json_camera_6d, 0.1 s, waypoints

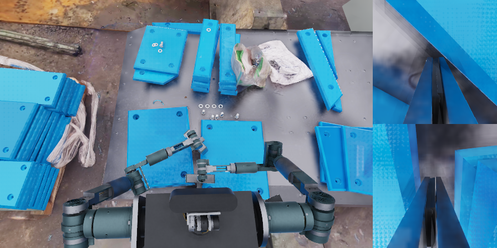R 71 322 1321, -1 26 96, -100 -3 0, 0. L 74 145 1413, 17 34 93, 66 66 -36, 0. Camera 1396, 1 -36 -93
{"right": {"position": [0.071, 0.322, 1.321], "rotation": [-0.024, 0.964, -0.265, -1.000, -0.026, -0.003], "gripper": 0.000}, "left": {"position": [0.074, 0.145, 1.413], "rotation": [0.729, -0.675, 0.111, 0.662, 0.656, -0.363], "gripper": 0.000}}

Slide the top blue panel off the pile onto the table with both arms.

{"right": {"position": [0.077, 0.326, 1.332], "rotation": [-0.014, 0.964, -0.264, -1.000, -0.015, -0.004], "gripper": 0.000}, "left": {"position": [0.082, 0.143, 1.412], "rotation": [0.830, -0.557, 0.023, 0.521, 0.761, -0.386], "gripper": 0.000}}
